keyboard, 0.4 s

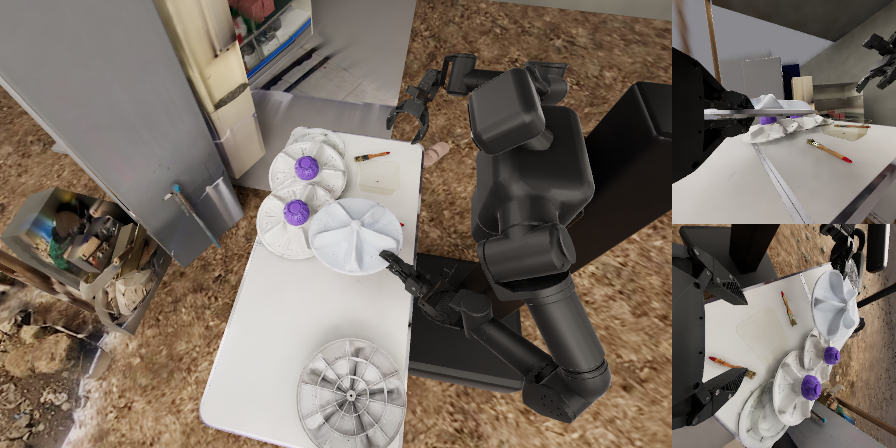R 231 957 937, -43 77 -47, -74 0 67, 108. L 152 982 466, -71 8 70, 0 99 -12, 14. Camera 1127, 0 86 51, 100 0 0

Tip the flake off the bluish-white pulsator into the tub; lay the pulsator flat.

L> d22 f58 s74 i3 q10 l3 x14
